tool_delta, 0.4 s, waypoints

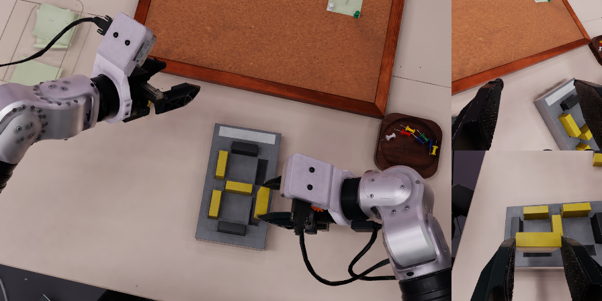R 54 736 115, -81 58 6, 15 12 98, 35. L -64 703 268, 67 60 44, 71 -35 -61, 61. Camera 844, 0 97 24, 100 0 0

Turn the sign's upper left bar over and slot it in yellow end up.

R489501509500501500490 L501500500500500500499
